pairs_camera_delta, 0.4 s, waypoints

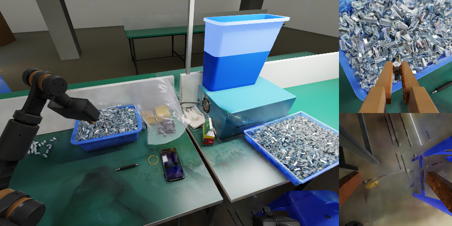R 428 488 746, 1 36 93, 100 -2 -1, 72. L -328 35 676, 11 46 88, 98 11 -17, 8. Base. Camera 590, -2 -80 -60

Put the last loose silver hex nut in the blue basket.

R: position x=+0 y=+0 z=+0 rotation rx=+0.0 ry=+0.0 rz=+0.1 | L: position x=+0 y=+4 z=+14 grip=-8 | base forward=+0 left=+0 turn_left=+0.0
